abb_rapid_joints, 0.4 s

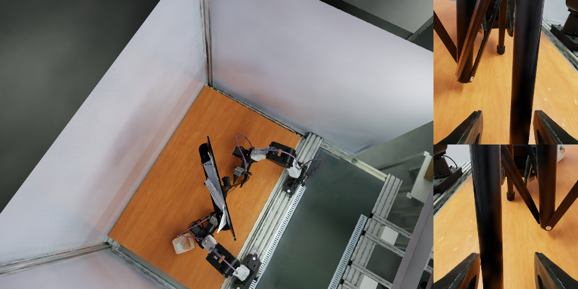R joints 8 116 50 -16 -78 -71, 279 -97 62, -11 97 -20, 98 7 -20, 39. L joints -10 117 47 -4 79 62, 276 85 56, -13 -98 -18, -98 9 20, 39. Camera 284 131 1734, 13 -21 -97, -86 -51 0
T_ROB_R: MoveAbsJ [8.5,116.3,50.3,-16.2,-78.3,-70.8], vmax, fine, tool0;
T_ROB_R: g_MoveTo 39.5;
T_ROB_L: MoveAbsJ [-10.2,117.1,47.3,-3.9,78.8,62.1], vmax, fine, tool0;
T_ROB_L: g_MoveTo 39.5;

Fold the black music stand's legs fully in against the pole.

T_ROB_R: MoveAbsJ [9.0,116.6,54.4,-32.0,-70.4,-81.0], vmax, fine, tool0;
T_ROB_R: g_MoveTo 39.8;
T_ROB_L: MoveAbsJ [-10.9,117.9,53.9,-26.1,70.5,76.1], vmax, fine, tool0;
T_ROB_L: g_MoveTo 40.1;
